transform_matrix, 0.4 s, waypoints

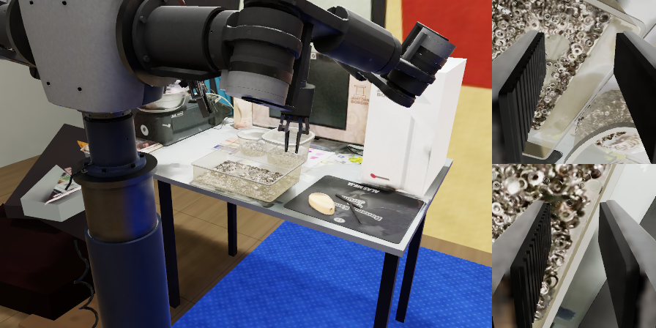R 474 -208 124, 7 10 -99, 37 -93 -6, 23. L 447 89 197, 14 -28 -95, 90 44 0, 33. Camera -541 -698 539, 78 50 -39, 54 -84 0
right matrix: 0.926 0.370 0.074 0.474 0.363 -0.927 0.096 -0.208 0.104 -0.062 -0.993 0.124; gripper: 0.023
left matrix: -0.418 0.898 0.136 0.447 0.855 0.439 -0.277 0.089 -0.309 0.000 -0.951 0.197; gripper: 0.033

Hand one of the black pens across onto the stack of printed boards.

right matrix: 0.651 0.758 0.034 0.458 0.758 -0.652 0.025 -0.311 0.041 0.009 -0.999 0.122; gripper: 0.022
left gripper: 0.032
